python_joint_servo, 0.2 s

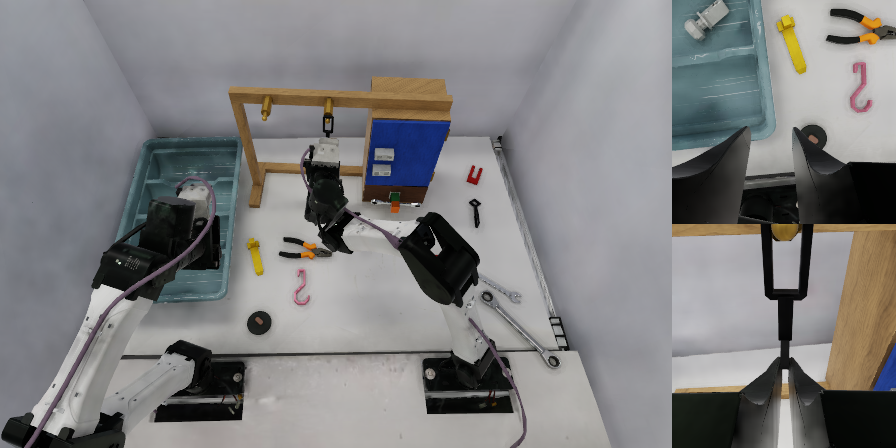R joints 48 120 79 57 54 -12, 469 10 256, 98 -11 17, -11 -99 -1, 6. L joints -20 51 63 -61 -9 -12, 209 255 238, 67 -8 -74, -8 -100 3, 35. Camera -167 10 942, 53 -2 -85, -2 -100 1
right.servo_j([0.845, 2.090, 1.373, 0.994, 0.935, -0.215])
right.gripper.move(0.006)
left.servo_j([-0.342, 0.887, 1.102, -1.061, -0.154, -0.203])
left.gripper.move(0.035)

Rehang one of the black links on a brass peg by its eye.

right.servo_j([0.862, 2.036, 1.322, 1.014, 0.925, -0.223])
right.gripper.move(0.000)
left.gripper.move(0.036)
